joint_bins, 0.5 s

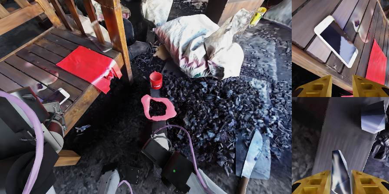R joints 61 67 46 -59 5 35, 115 -10 110, 17 11 -98, 43 -90 -3, 20. L joints 25 56 89 -70 -29 -75, 166 350 402, 42 73 -53, 72 9 69, 20. Camera 102 21 700, 45 14 -88, 16 -98 -7

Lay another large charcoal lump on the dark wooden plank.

129 131 119 140 128 128 41 128 128 128 128 128 128 55
